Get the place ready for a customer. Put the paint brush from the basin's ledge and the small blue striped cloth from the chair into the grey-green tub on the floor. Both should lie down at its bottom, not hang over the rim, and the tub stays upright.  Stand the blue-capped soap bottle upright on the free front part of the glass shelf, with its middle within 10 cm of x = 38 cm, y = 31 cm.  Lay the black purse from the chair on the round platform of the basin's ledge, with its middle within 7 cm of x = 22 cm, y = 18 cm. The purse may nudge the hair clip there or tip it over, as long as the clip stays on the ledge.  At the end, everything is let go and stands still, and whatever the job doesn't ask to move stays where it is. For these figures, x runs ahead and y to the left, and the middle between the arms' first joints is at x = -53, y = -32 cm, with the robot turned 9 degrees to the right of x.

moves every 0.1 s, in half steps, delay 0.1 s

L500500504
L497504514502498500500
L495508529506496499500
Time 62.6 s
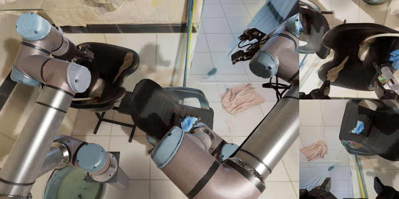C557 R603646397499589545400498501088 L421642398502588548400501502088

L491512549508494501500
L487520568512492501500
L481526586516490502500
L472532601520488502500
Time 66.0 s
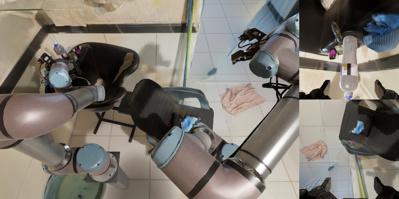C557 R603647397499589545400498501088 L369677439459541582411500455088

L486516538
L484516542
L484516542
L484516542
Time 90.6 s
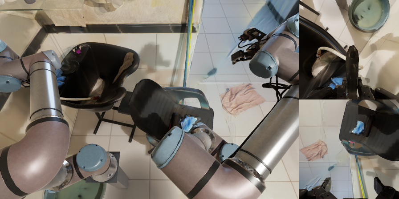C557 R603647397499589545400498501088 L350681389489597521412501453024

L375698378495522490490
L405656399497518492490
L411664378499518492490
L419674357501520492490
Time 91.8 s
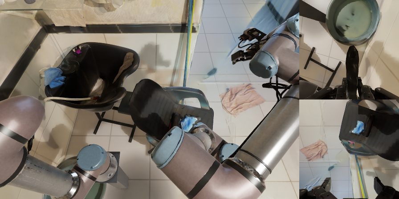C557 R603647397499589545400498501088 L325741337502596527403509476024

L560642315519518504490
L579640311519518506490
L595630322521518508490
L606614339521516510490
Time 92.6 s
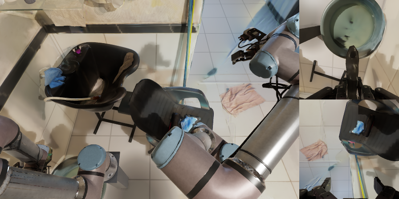C557 R603647397499589545400498501088 L344770298500591541401504491024

L575538444511506511490
L556526462509504507490
L538516476505504506490
L523510488
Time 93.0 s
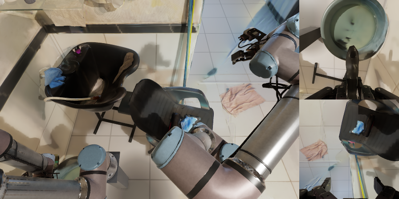C557 R603647397499589545400498501088 L352774292498589545400500494024

L514506495
L508502497
L506502499
L506500499
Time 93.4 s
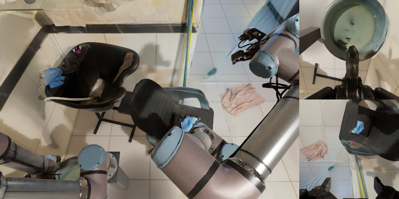C557 R603647397499589545400498501088 L354774291497589545400499494024

L504500500
hold
hold
hold
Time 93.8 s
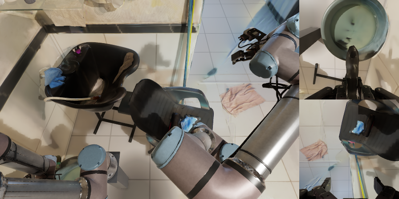C557 R603647397499589545400498501088 L354775291497589545400500495024

hold
L494504501
L480516498
L457538494
L429564489496500498490
L402594486
L382628484492500499490
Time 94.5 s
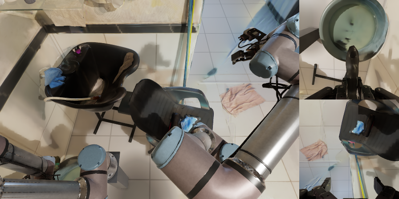C557 R603647397499589545400498501088 L349780290498590544400500494024

L366662483492500499490
L360698484490500499490
L362732486490500499490
L397688490492500499490
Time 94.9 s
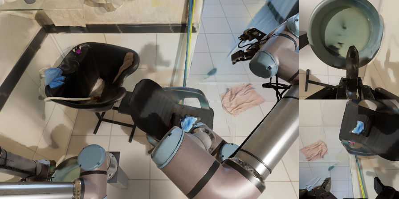C557 R603647397499589545400498501088 L333800288498591541400501494024

L409712493490500499490
L423734496490500501490
L433772497490500501490
L452722499492500501490
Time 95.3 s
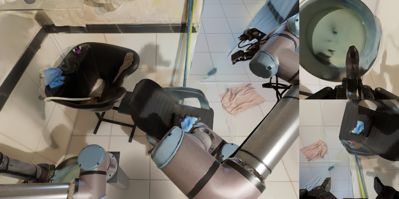C557 R603647397499589545400498501088 L322826287499593538400501494024

L470742501490500501490
L490754501490500499490
L498702502492500501490
L516720502492500501490
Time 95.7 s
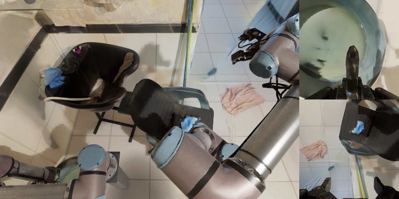C557 R603647397499589545400498501088 L318855287499594534400501494024

L534728503492500501490
L553742503490500501490
L567744503490500501490
L577726504492500501490
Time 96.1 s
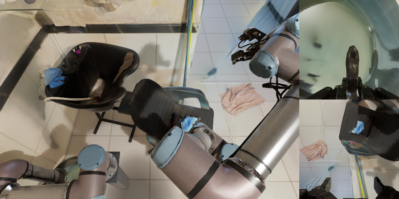C557 R603647397499589545400498501088 L322883287498595531400500494024

L579696502492500501490
L571658503494500501490
L557614502
L536572500
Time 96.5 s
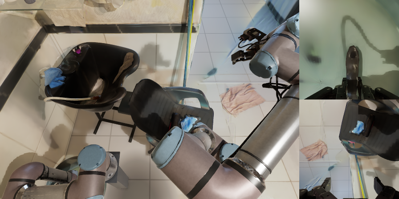C557 R603647397499589545400498501088 L331905288498596528400500494024

L522542500
L510520501
L504510502
L502504502
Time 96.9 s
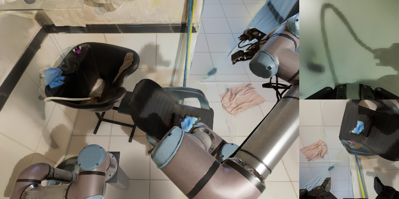C557 R603647397499589545400498501088 L334910287498596528400500494024

L500502500
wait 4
L500512500
L500524500
L500536500
L500544502
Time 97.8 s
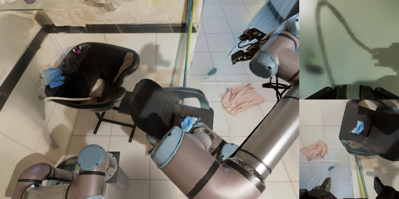C557 R603647397499589545400498501088 L334912288498596528400499494024

L500538502
L500534502
L500532500
L500528500
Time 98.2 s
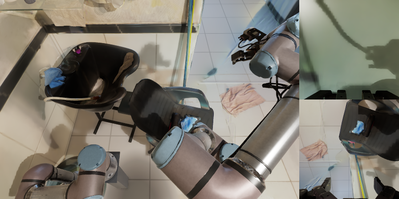C557 R603647397499589545400498501088 L334916288498596528400499494024

L502524500
L502516500500500498530
L502510500500500498530
L502506500500500498530
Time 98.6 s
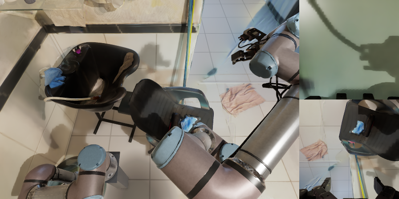C557 R603647397499589545400498501088 L334919288498596528400500494024

L500504500500500500530
L500502500500500500523
L500500500500500500507
hold
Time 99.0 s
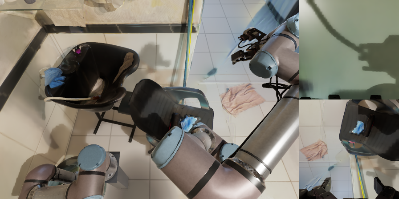C557 R603647397499589545400498501088 L334920288498596528400500494053

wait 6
L500462502
L502424504
L503378508
L505344510
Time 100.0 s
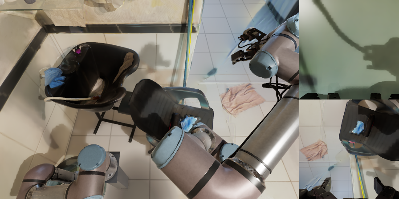C557 R603647397499589545400498501088 L334914288499596528400500494053

L505322510
L505358508
L505352508
L507346509
